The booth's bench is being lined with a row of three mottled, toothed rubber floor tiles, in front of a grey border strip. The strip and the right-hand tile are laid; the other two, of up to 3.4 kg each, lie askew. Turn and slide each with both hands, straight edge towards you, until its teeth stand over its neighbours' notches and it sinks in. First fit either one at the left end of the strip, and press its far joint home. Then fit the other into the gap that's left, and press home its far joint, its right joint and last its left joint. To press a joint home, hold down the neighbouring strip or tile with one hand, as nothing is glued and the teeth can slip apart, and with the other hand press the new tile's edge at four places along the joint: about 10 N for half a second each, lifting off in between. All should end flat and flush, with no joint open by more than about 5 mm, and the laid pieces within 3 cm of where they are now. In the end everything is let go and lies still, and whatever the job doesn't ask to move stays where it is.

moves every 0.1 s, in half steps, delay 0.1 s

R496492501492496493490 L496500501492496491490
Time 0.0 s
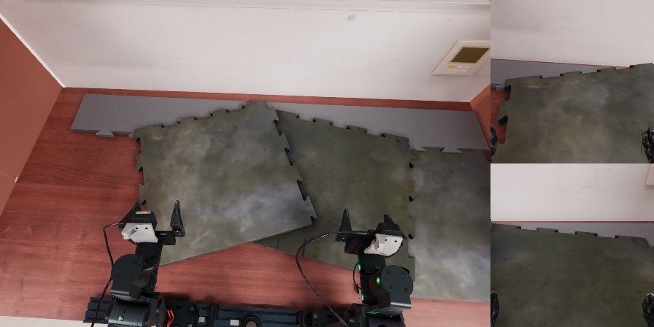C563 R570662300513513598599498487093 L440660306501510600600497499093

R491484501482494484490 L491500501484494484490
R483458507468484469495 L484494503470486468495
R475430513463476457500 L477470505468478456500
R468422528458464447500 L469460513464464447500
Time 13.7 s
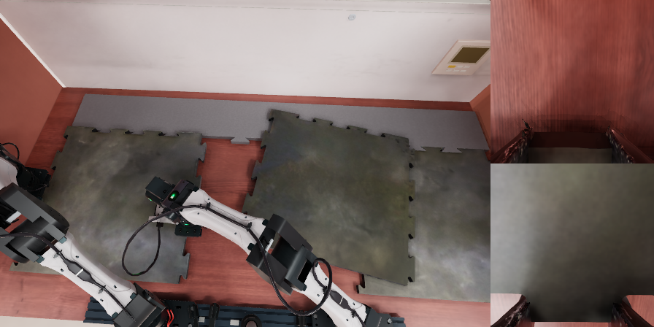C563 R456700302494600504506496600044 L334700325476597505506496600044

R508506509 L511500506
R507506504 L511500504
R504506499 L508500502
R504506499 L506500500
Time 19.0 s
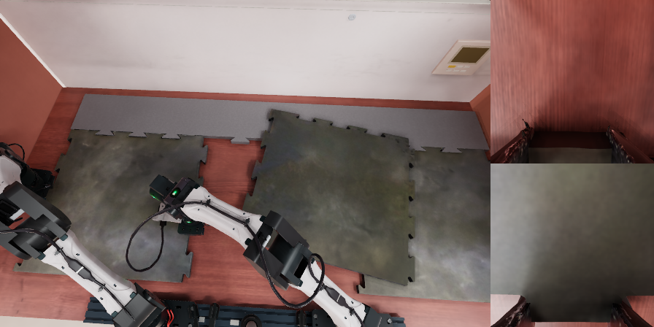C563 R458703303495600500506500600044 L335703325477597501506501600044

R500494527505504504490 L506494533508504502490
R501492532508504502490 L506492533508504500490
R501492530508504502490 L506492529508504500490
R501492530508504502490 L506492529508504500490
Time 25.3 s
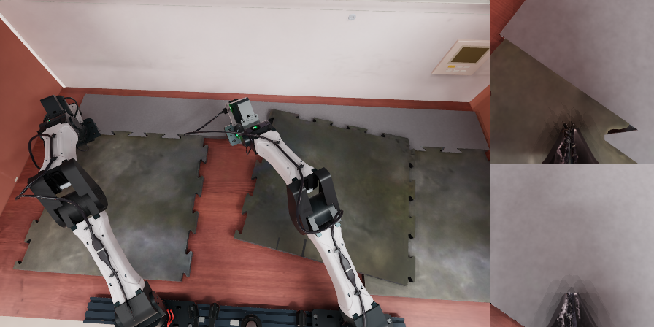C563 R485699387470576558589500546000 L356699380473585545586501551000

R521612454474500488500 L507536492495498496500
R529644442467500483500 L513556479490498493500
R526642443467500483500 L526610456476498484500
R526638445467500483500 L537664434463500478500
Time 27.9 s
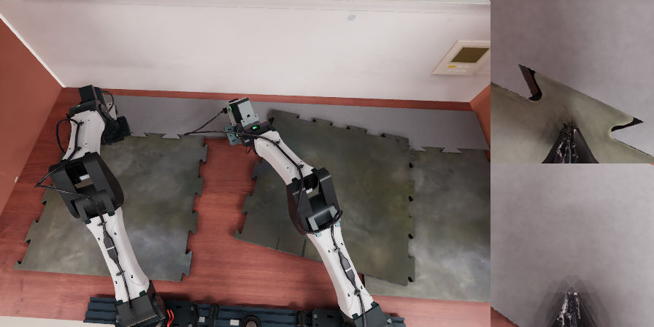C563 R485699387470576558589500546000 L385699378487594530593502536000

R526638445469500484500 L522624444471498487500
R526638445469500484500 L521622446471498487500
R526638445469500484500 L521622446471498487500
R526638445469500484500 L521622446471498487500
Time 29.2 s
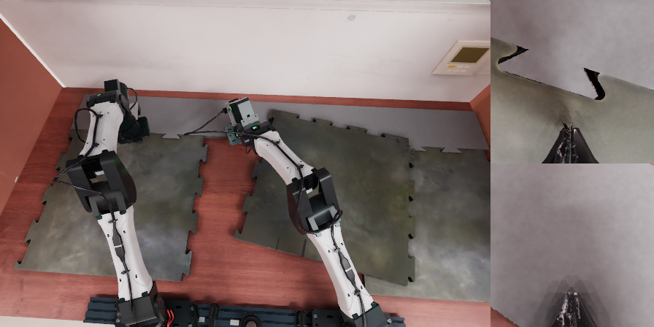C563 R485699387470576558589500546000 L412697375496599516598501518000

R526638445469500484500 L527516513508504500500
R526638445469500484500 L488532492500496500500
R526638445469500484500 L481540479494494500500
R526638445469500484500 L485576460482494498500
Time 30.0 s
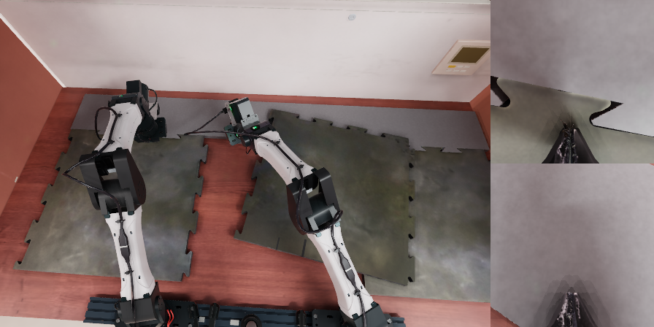C563 R485699387470576558589500546000 L418700376498598519599500514000

R526638445469500484500 L488606446471494497500
R526636445469500484500 L488606446471494497500
R526638445469500484500 L488604446471494497500
R526638445469500484500 L484556472485494500500
R526638445469500484500 L480508498499494502500
R526638445469500484500 L489474496499496502500
R526636445469500484500 L499436497499498502500
R526638445469500484500 L563428499499512502500
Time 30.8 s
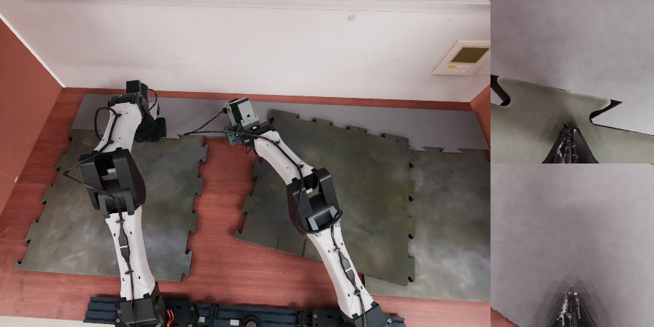C563 R485699387470576558589500546000 L418699373498599513599500514000

R526638445469500484500 L624428518508526502500
R526638445469500484500 L655462515506532502500
R526638445469500484500 L657480516508532502500
R526638445469500484500 L589502516510516501500
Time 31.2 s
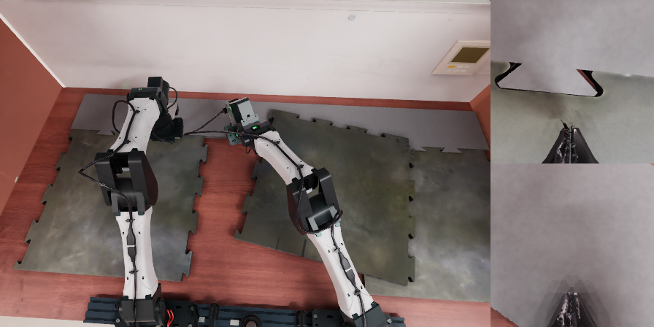C563 R485699387470576558589500546000 L441696373501599511600500497000

R526638445469500484500 L529524515510504501500
R526638445469500484500 L485540495501496503500
R526638445469500484500 L476540484495494503500
R526638445469500484500 L474572462482494503500
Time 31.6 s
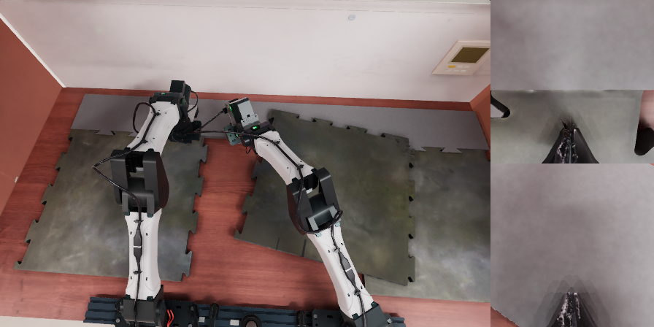C563 R485699387470576558589500546000 L446700374501599515600500493000

R526638445469500484500 L474606444470494503500
R526638445469500484500 L475604446469494505500
R526638445469500484500 L476602449469494505500
R526638445469500484500 L476602449471494506500
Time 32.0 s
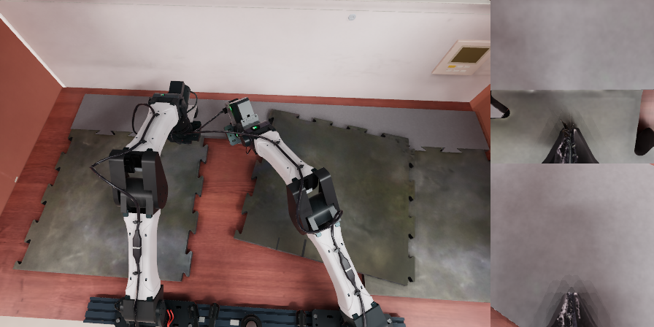C563 R485699387470576558589500546000 L446700374502599515600499493000

R526636445469500484500 L476602450472494504500
R526638445469500484500 L476602449471494506500
R526636445469500484500 L476600449471494506500
R521616454474500488500 L477556474484494503500
R518598462478500489500 L479510500499494504500
R509522478489500494500 L479462500499494502500
R501446496500500500500 L479414502501494503500
R501444496 L480428510505494504500
R497444501 L483454533516494503500
R496452505506500502500 L483480520510496501500
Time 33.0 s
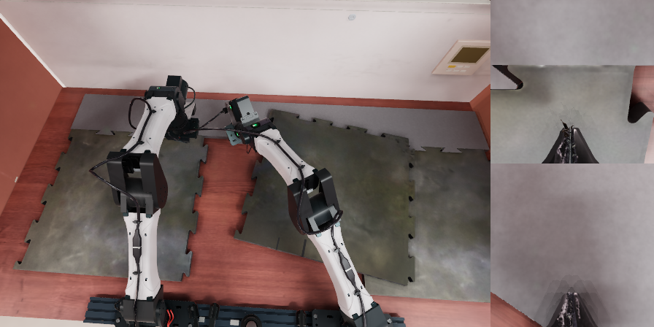C563 R486697386472579555589500546000 L446694372502599511600499493000

R496458505506500502500 L484482518510496503500
R496460507507500504500 L485482514508496502500
R497470503 L483482514508496502500
R497472501 L483482514508496502500
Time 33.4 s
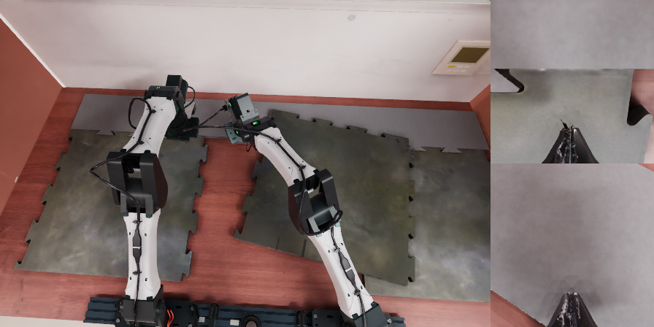C563 R485695386472578555589500546000 L445694373502599512600499494000

R497472501 L483482514508496502500
R497474501 L486484512508496502500
R497474501 L491484510506496502500
R498476499 L496484507
R500478500 L498484506
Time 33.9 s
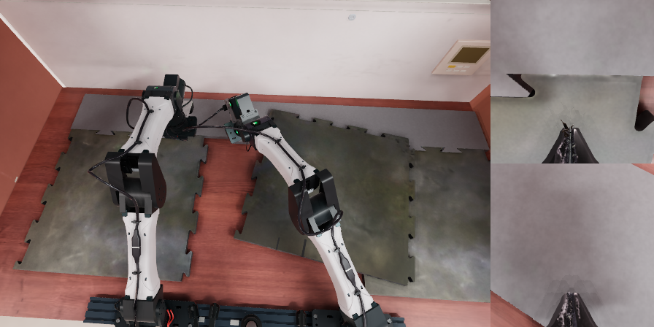C563 R485695386471578556589500546000 L444694374501599513600499495000

R500482500 L498486506
R500492500 L499490502
L500492500
R501506498 L500494500
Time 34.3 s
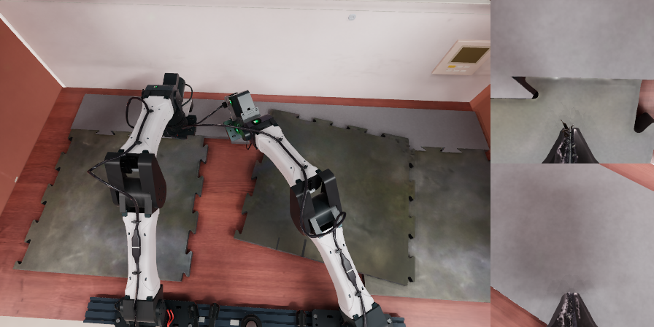C563 R485692386471576557589500546000 L444693374501599514600500496000

R501506498 L500494500
R500504500 L500496500
L500496500
L500496500
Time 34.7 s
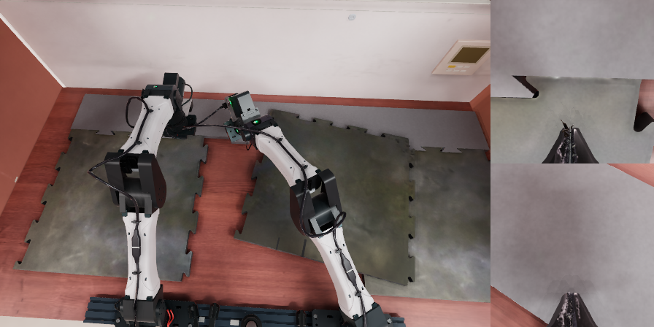C563 R485692386471577557589500546000 L444693374501599515600500496000

hold
L500496500
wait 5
R509484497500500500540 L503482497502502501540
R521470492501500498540 L507470492502502501540
R562458476495516503540 L521458479501518503540
R599448464489534507540 L532452470499534504540
R631448457484556516533 L546462454496552505533
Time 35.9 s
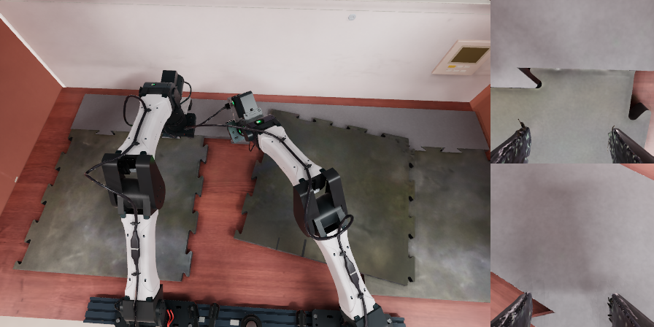C563 R492689382473579555591502541069 L444686372501599515600500493069

R647456454481574519513 L560478443494564506513
R655476448477584520500 L572494437492572506500
R657492442475588519500 L575498435492576506500
R660504437473590519500 L572502437494576506500
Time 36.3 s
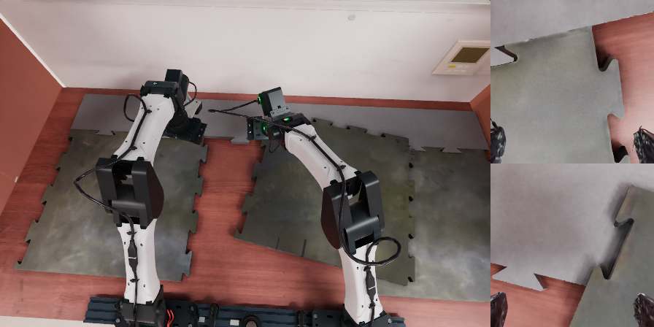C563 R514681374485583554599516504082 L451681363501599512593503464082

R660504437473592519500 L570502438494576506500
R660504437473592519500 L570502436494576505500
R658502437475592519500 L570506436494578505500
R656506436476590518500 L568508436494578505500
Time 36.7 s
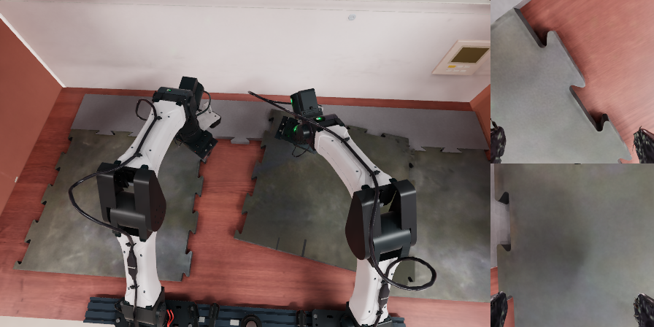C563 R539680365498590544587523457082 L460680354502600509575505434082

R655508433474588517500 L568510436494576505500
R651510432474588517500 L569512434492576504500
R649512432474586517500 L569514434492576504500
R644510434476586518500 L567516433492576504500
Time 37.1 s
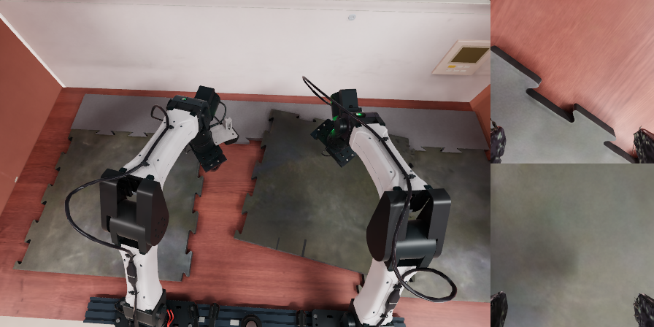C563 R566681354507596527556519419082 L469679345501600506547504412082

R641506439479584521500 L566518431492576506500
R638502447481584519500 L564518430492576506500
R636510448479584521500 L564518430492574506500
R634526448474582521500 L560520429492574506500
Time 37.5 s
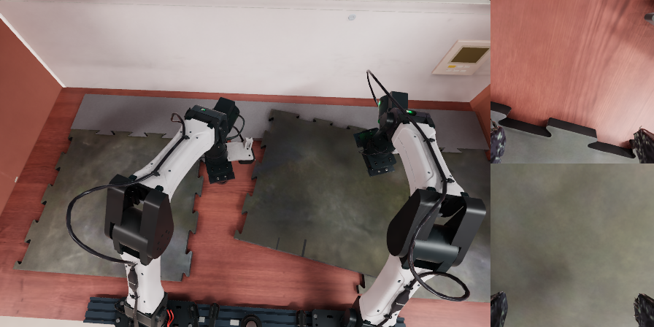C563 R591677344507599513511512401082 L479680336501600503513502401082

R633544445472582523500 L558522428491574508500
R623548449478556516500 L556524429494562506500
R616544452486532510500 L553526431494550506500
R590538461492510506500 L546528439494532505500
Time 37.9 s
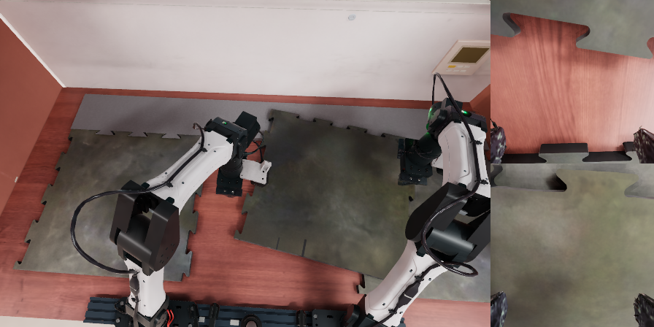C563 R614680335501600502474502403082 L487681326498600500483500402082

R572538466492500504500 L542528446495520503500
R546540475491494503500 L530528459497512501500
R531544482491492503500 L521528467497506501500
R516540488491492503500 L512522474
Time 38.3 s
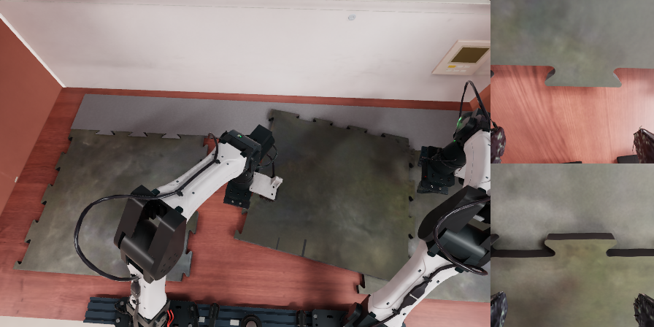C563 R623682331500600502471502404082 L493684321498600501475500403082

R509534492492492504500 L507518479
R506532495492494504500 L505514483
R504530495492496504500 L507514483
R504530495492496504500 L507514483
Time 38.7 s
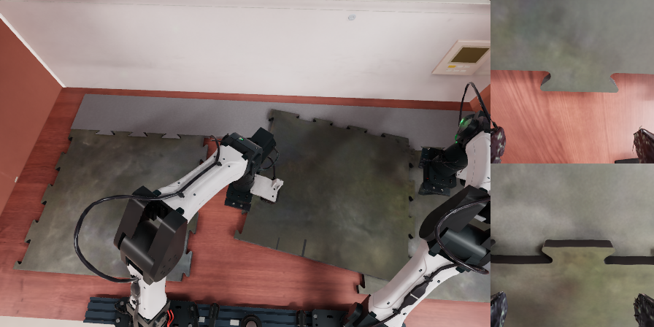C563 R624682331500600502473502404082 L493684320497600500476500403082

R504532493492496504500 L507514483
R502526492493498502500 L507510485
R502514494 L505506491
R501506496 L501504496
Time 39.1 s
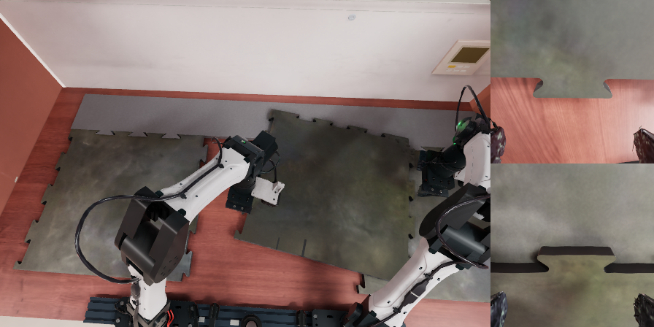C563 R624686330498600499474499403082 L493686319497600500474499403082

R501504496 L501504498
R501504496
R501504498
R501504498
R501504498
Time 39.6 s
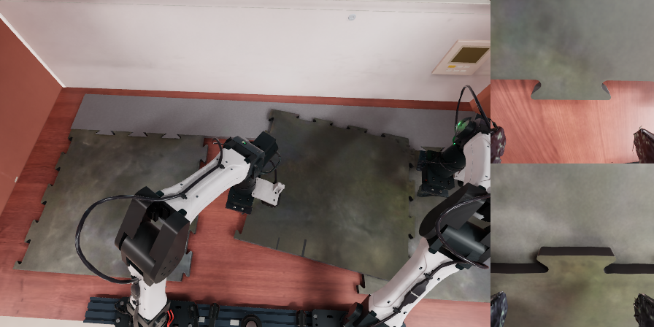C563 R624686330498600499474499403082 L493686318497600500474499403082

hold
hold
hold
hold
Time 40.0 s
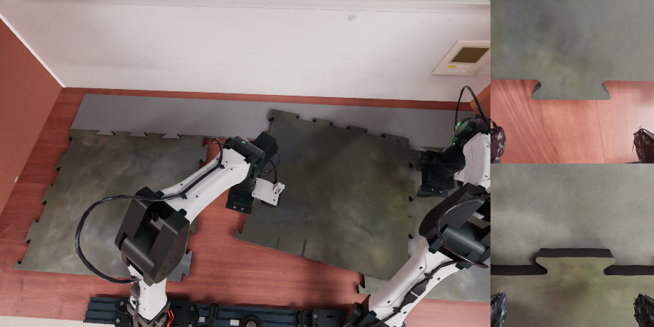C563 R624686330498600499474498403082 L493686318497600500474499403082

hold
R499510497 L503510499
R499520497 L502520501
R499532496 L503532499
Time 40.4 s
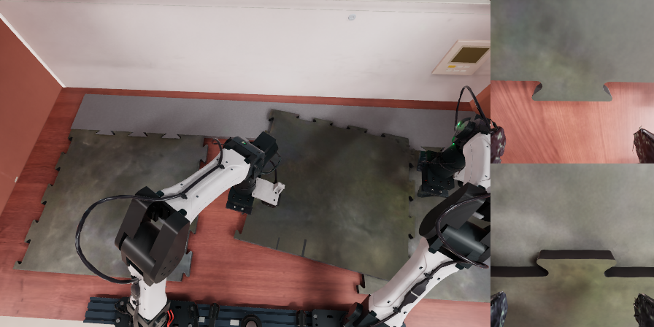C563 R625687330499600499474499403082 L494687319498600500474500403082

R498538493 L501542498
R498540493 L499548496
R496542492 L497552495495502503500
R498538493 L496552492492502504500
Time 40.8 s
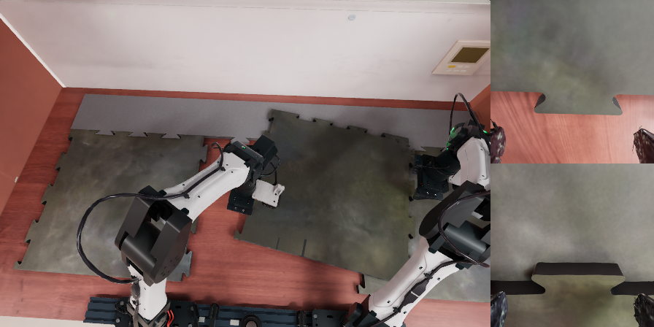C563 R625693330499600500474500403082 L494691320500600503474502403082

R498536493 L496552492492502506500
R498528493 L496544492492502506500
R498522493 L495540494494500505500
R498516493 L495532494494500505500
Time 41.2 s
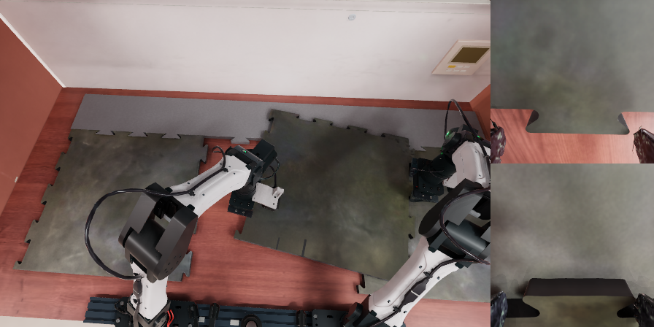C563 R624698330499600499474499403082 L494695319499600502474501403082

R499512496 L495528494494502505500
R499510496 L495526494494502505500
R499508496 L495524494494502505500
R499506496 L495524494494502505500
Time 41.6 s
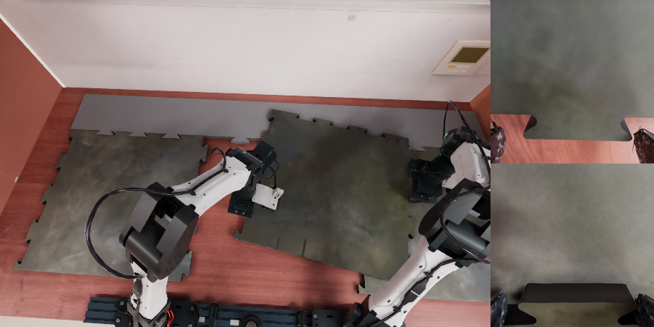C563 R624698330499600499474499403082 L494696319499600502474501403082

R499506496 L495522494494502505500
R499506496 L497518497495500503500
R499504496 L499510497
R499502496 L500504500
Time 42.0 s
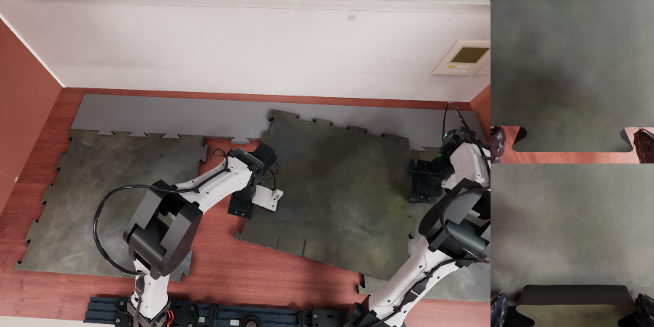C563 R624699329499600499474498403082 L494699318497600499474499403082

hold
hold
hold
hold
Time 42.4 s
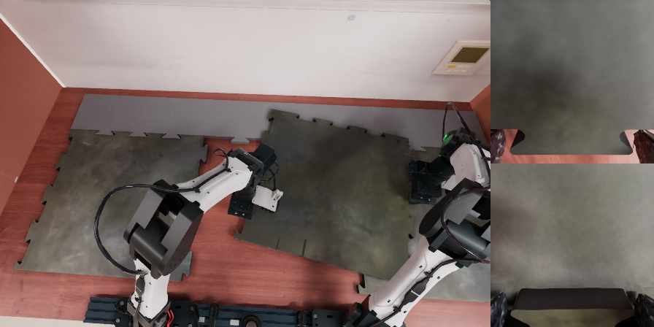C563 R624699329498600498474498403082 L494699318498600499474498403082

hold
R499498502500500500460 L500500500500500500460
R499498502500500500460 L500500500500500500460
R499498502500500500460 L500500500500500500460
R499498502502498501460 L499500502500500500460
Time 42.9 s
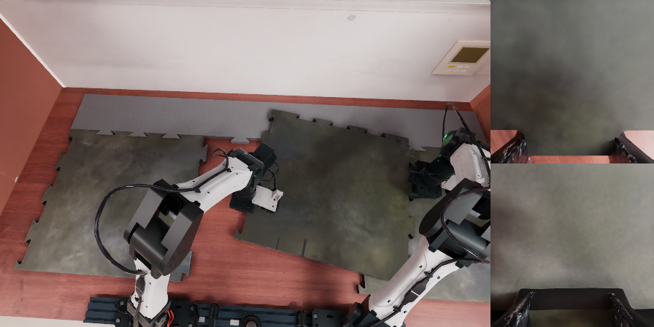C563 R624699329498600498474498403044 L494699318498600499474498403045

R499498502500498500460 L499500502500500500460
R499498502500500500460 L500500500500500500460
R499498502502500501460 L500500500500502500460
R501490503 L500492500502502501490
R501484504506500502490 L501484498506500502490
R503476505508500500490 L498478499506500500490
R503470505510500501490 L498470499508500500490
R501472504508500500490 L498472499508500500490
R501474504508500500490 L498476499508500500490
R501474504508500500490 L498476499508500500490
R501474504508500500490 L498476499508500500490
R501474504508500500490 L498476499508500500490
R501474504508500500490 L498476499508500500490
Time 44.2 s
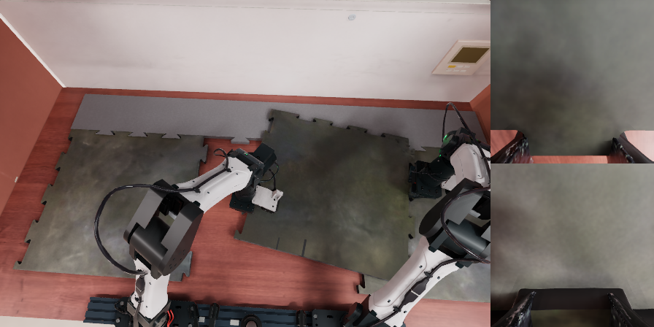C563 R624699329498600498474498403044 L494699318498600499474499403043

R501474504508500500490 L499476497506500502490
R503474503508498500490 L502476501506500500490
R503476503508498500490 L502478501
R501476503508498500490 L502478501
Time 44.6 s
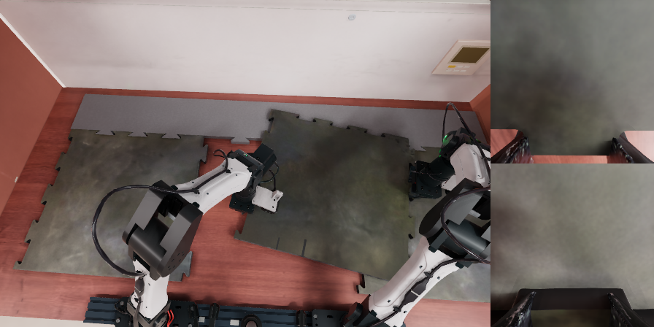C563 R624699329498600499474498404044 L494699318498600500474500403043

R503476505506498500490 L502478501
R503476505506498500490 L502478501
R505476506507498498490 L502478501
R505476506507498498490 L502478501
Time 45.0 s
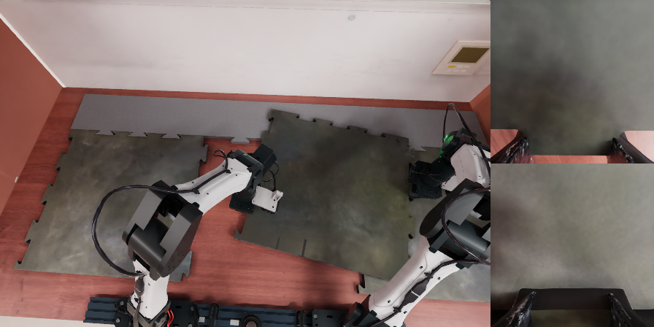C563 R624699329498600500474499404044 L494699318498600500474500403043

R503476505 L502478501
R503476505 L502478501
R505476506 L501478503
R505476506 L503480505
R504476508 L502480507
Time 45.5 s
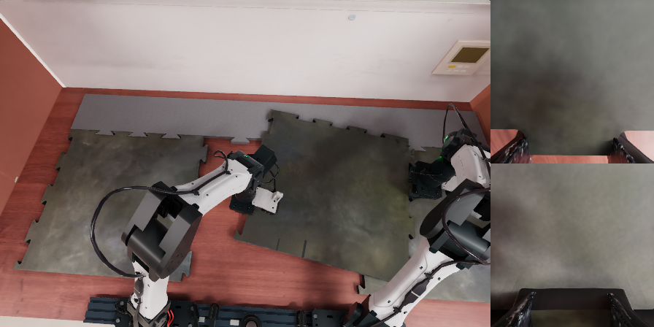C563 R624699329498600500474499403044 L494699317497600500475500403044

R504478508 L503482509
R504478508 L503484511
R503478509 L502486513
R503478509 L502486513
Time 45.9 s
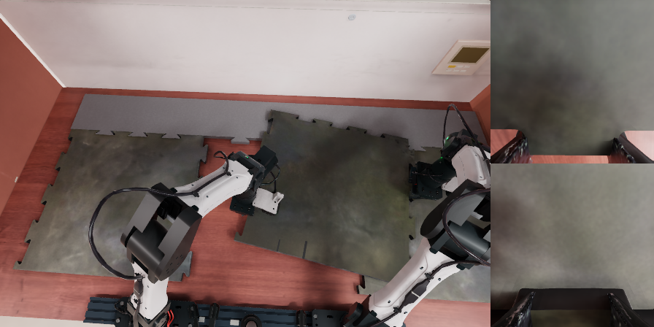C563 R624699328497600500474499403044 L494698317497600500475500403044

R503478509 L502486513
R503480509 L502488513
R505480510 L504490514
R505482510 L507490513
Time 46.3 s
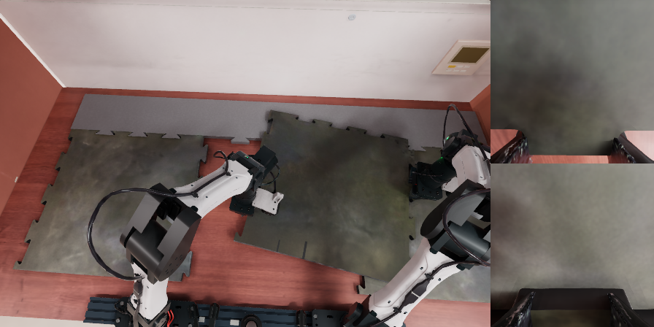C563 R624699328497600499475499403044 L494697316497600500475499403044

R505482510 L507492513
R505482510 L507492513
R503484509 L507492513
R503486509 L505492512
R503490511 L505494512
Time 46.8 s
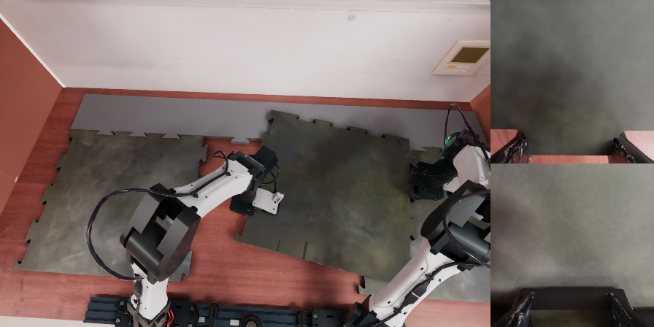C563 R624698328497600500474499403044 L494697316497600500474499403044

R501492511 L501496509
R501496511 L500496506
R501496509 L501496504
R501496509 L501498504
R502496507 L501496504
R504498508 L501498504
R505498506 L501498504
R505498506
R505498506
R503498505
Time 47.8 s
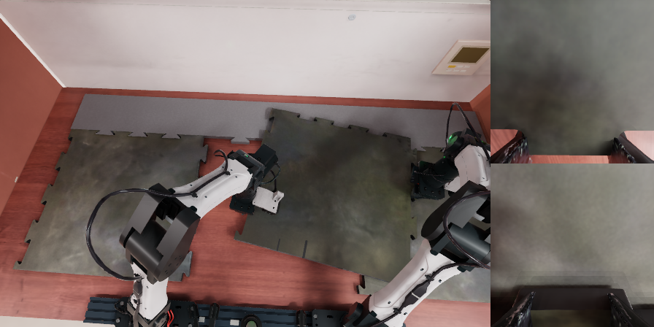C563 R624697328497600501474500404044 L494696317497600501474500403045

R503498503
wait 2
R494498500 L492498491
R483496501498498499490 L481496486500498500490
R461494498498496499490 L461494471500496500490
R440494496498492499490 L439494454497492501490
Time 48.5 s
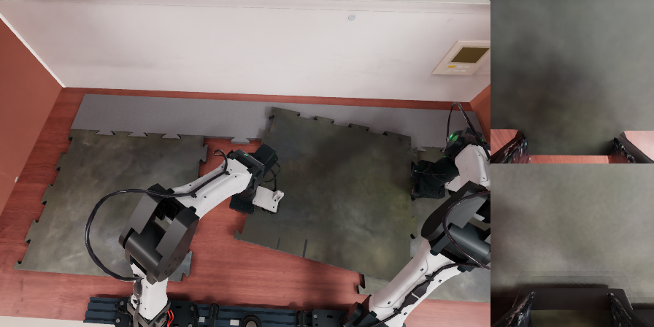C563 R623695330498600503475502403044 L493696317498600503475502403045

R414504486496490501490 L417498436496490501490
R400518479493490502490 L404508424493490502490
R395528473489488501490 L400518416491488503490
R396534471489488501490 L401522414489488503490
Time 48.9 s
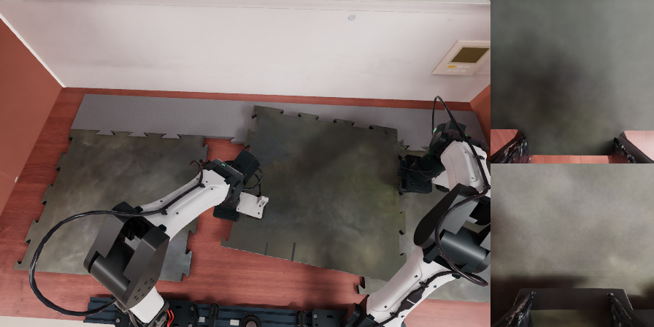C563 R608691331498600506482505402044 L479692309498600506482505402045

R397534468487490500490 L403524415489490501490
R399532468490490499490 L407526416489490501490
R410532467488492498490 L416526421489490501490
R419534464488492498490 L425528426489492501490
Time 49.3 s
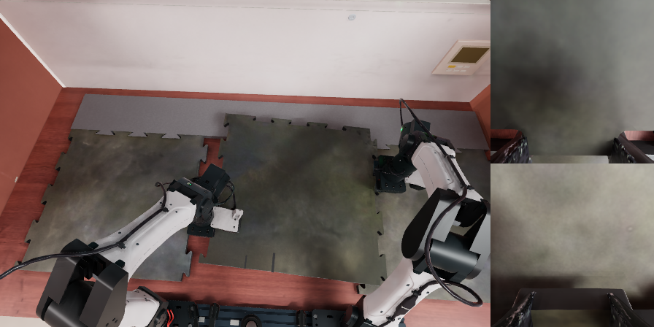C563 R590691331497600507490506401043 L463691299497600507490506401045

R438542464486494498490 L441534435487494500490
R449550461484496497490 L452538441485496500490
R464556461484498497490 L466544449484498499490
R475558459482500497490 L477546453484500499490
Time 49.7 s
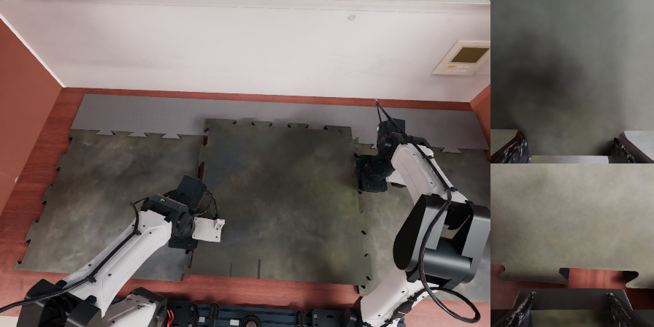C563 R579691331496600508495508400043 L454691293497600508494508400044

R492552460482500497490 L489544461484502499490
R501546463485502495490 L496540467484502499490
R505542464485502495490 L499536470484502499490
R503542463485502495490 L499536470484502499490
